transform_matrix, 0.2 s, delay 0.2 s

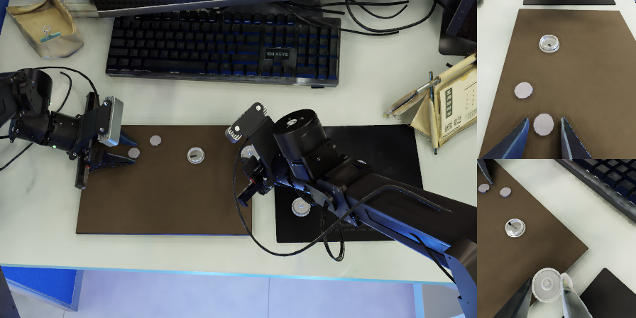R 366 0 57, 47 54 -70, 74 -67 -2, 29. L 384 218 23, 0 -80 -60, -100 -1 2, 32. Camera 23 -9 861, 38 4 -92, 3 -100 -3
right matrix: 0.477 0.745 0.466 0.366 0.513 -0.667 0.540 0.000 0.713 -0.019 -0.701 0.057; gripper: 0.029
left matrix: 0.019 -1.000 0.000 0.384 -0.601 -0.012 -0.799 0.218 0.799 0.015 -0.602 0.023; gripper: 0.032

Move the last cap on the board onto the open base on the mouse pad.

right matrix: 0.572 0.669 0.476 0.359 0.496 -0.743 0.449 -0.066 0.654 -0.021 -0.757 0.058; gripper: 0.018
left matrix: 0.021 -1.000 -0.004 0.383 -0.611 -0.010 -0.791 0.219 0.791 0.019 -0.612 0.021
